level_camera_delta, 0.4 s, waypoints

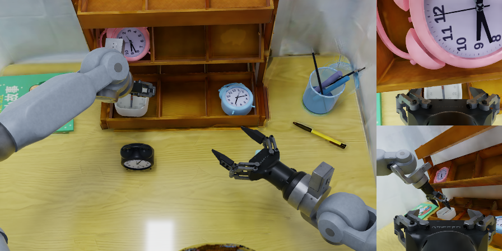R 86 953 454, -73 14 67, 67 30 68, 101. L -150 1093 653, 8 92 38, 99 -4 -10, 101. Camera 1167, 0 89 45, 100 0 0

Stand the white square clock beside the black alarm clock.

R500500500500500500501 L505534518504500501501
